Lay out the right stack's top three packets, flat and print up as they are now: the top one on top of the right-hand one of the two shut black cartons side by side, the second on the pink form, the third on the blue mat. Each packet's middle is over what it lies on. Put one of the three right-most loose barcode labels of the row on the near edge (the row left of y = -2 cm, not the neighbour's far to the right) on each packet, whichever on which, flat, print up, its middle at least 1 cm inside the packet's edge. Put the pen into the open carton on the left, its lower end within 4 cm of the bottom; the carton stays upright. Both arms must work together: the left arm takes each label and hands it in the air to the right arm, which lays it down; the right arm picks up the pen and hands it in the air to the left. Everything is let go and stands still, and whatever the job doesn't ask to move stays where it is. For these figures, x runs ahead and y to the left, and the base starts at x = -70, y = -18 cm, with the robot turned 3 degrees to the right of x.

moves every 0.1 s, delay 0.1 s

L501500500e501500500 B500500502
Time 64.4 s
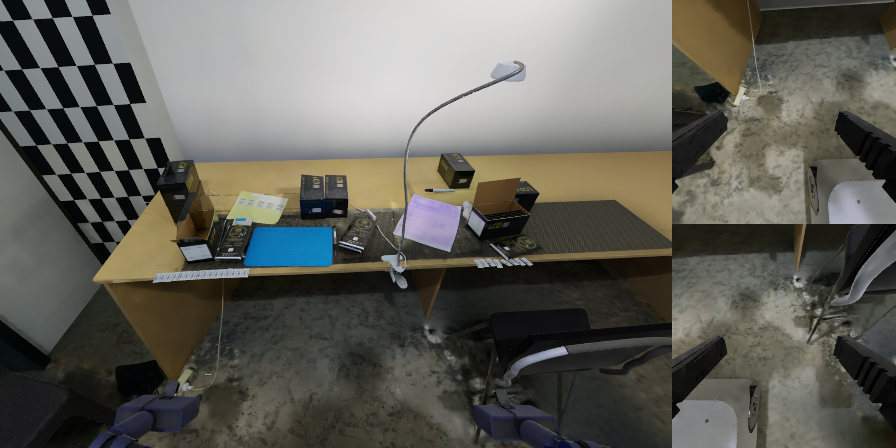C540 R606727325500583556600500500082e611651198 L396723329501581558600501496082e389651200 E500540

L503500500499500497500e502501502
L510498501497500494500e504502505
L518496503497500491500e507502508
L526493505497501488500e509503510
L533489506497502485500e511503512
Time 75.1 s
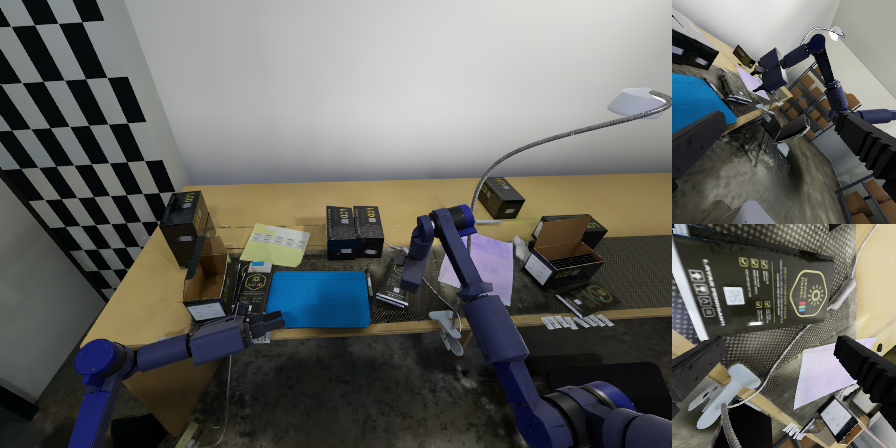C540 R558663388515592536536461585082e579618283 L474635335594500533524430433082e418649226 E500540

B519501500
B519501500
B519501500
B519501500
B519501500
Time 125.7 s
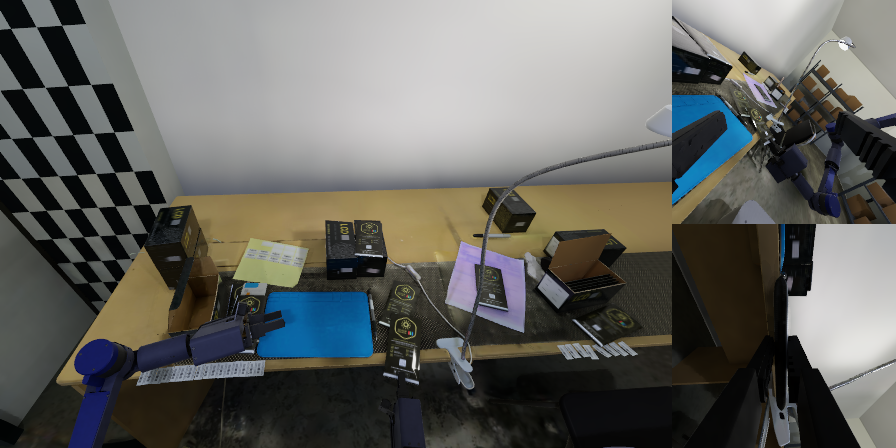C540 R541687327507496600501400496009e607641253 L472635333594500534524430433082e417650224 E500540

R500501500500500500491
hold
hold
R500495499502500500492
R500489498503500500492
R500487499
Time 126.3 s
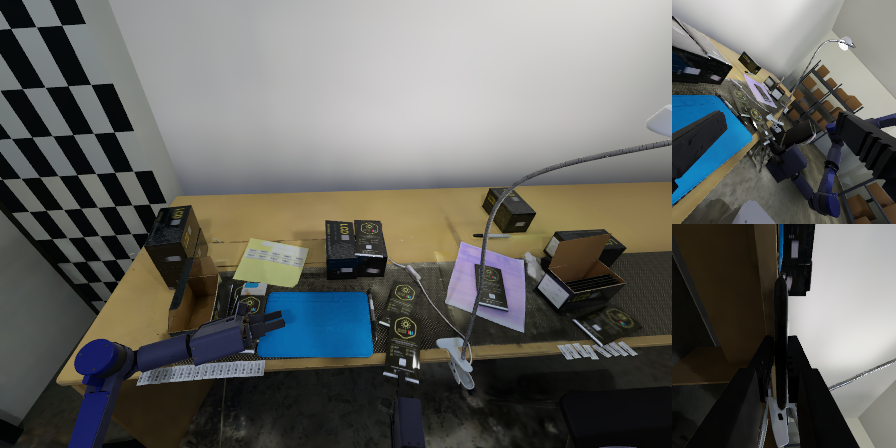C540 R541686327507494600500400494009e607641253 L472635333594500534524430433082e417650224 E500540

R500487500
R501487500500500500492
R501487500499500500492
R501487501
R500487501499500501492
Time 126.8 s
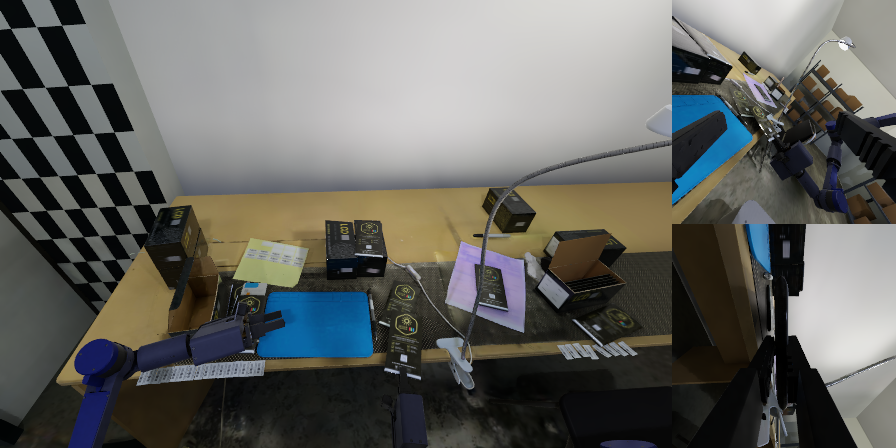C540 R541679327507495600500400495008e610640255 L472635333594500534524430433082e417650224 E500540

R500492500
R501497500
hold
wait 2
R495500503499499500492e497498504
R483503509496498500492e488494514
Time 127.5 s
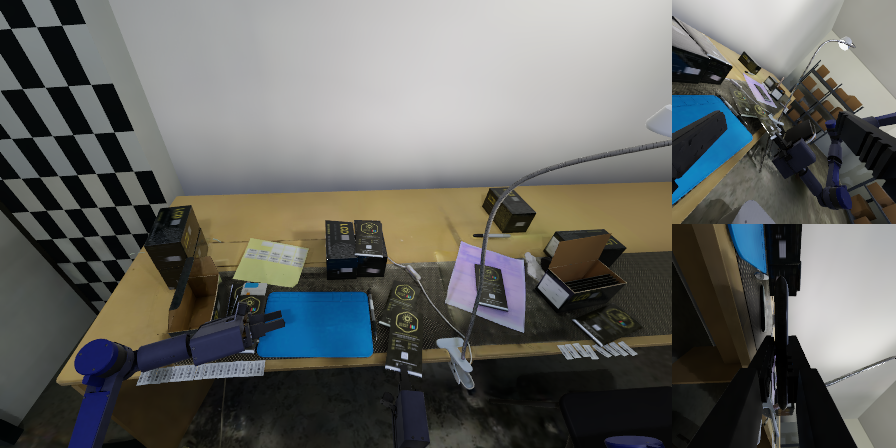C540 R541677327507496600500400496008e611638258 L472635333594500534524430433082e417650224 E500540

R468504517494497501492e476488526
R454502524493495502492e465481535
R447498527492494501492e460474540
R446494527492494500492e457469540
R449491525493495500492e458466536
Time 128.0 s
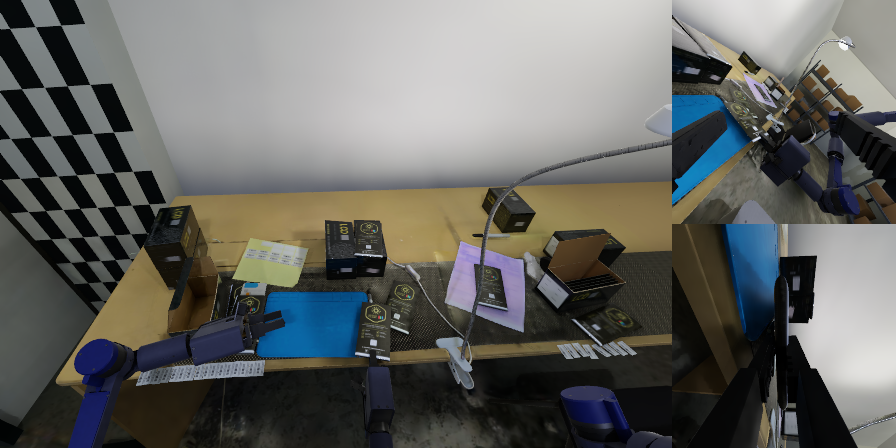C540 R520678338500510600501400510008e597630272 L472635333594500534524430433082e417650224 E500540

R456488521495496499492e462467529
R467488516496497499492e471472521
R480491510498498499492e483482513
R492496504e493493505
R498498501
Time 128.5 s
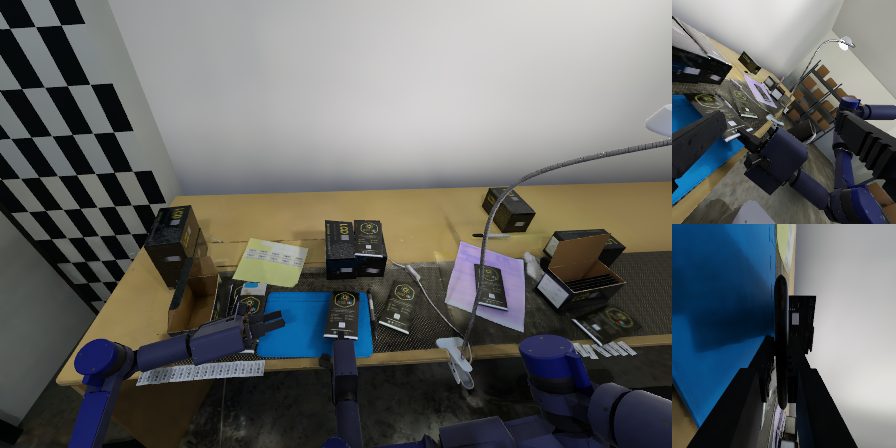C540 R503674346494518598499402518008e582617284 L472635333594500534524430433082e417650224 E500540

hold
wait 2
R500506500
R500511500
R500513500
R500513499
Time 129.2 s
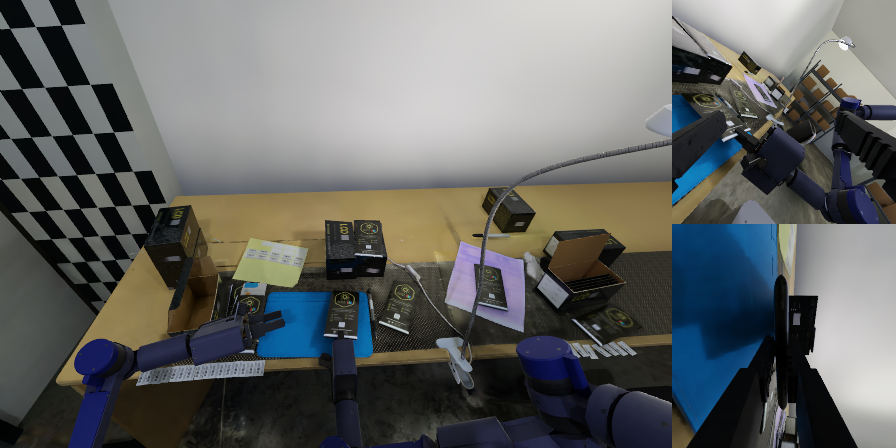C540 R503676347494517598499401517008e581617283 L472635333594500534524430433082e417650224 E500540

R500511499493500500514
R499508499487500500512
R501505496490500500507
R501503492495500500500
R500502494
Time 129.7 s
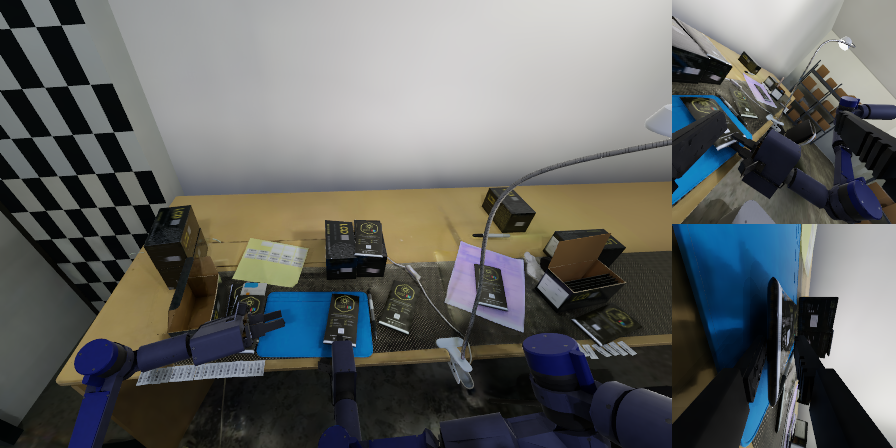C540 R503681345494530595499404530020e583616284 L472635333594500534524430433082e417650224 E500540

R501500494
R501500492
R500500492
R500497491
R501495491
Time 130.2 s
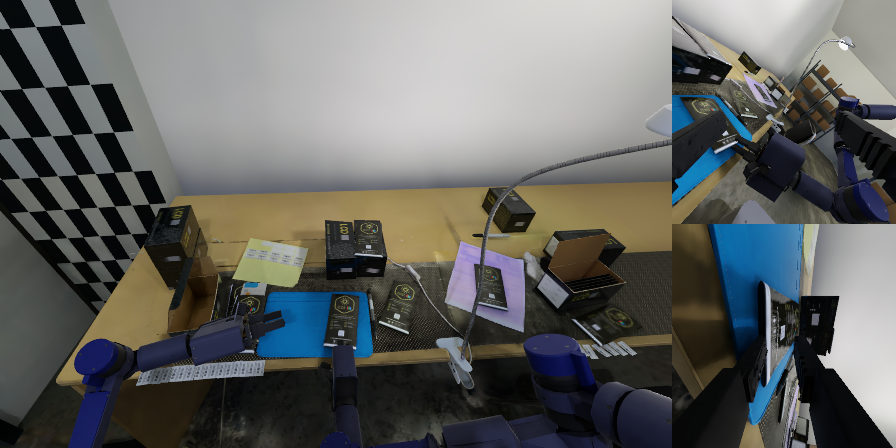C540 R503680342494530595499405530020e584617284 L472635333594500534524430433082e417650224 E500540

R501492494
R500488497
R500487498
R500487499
R500493499
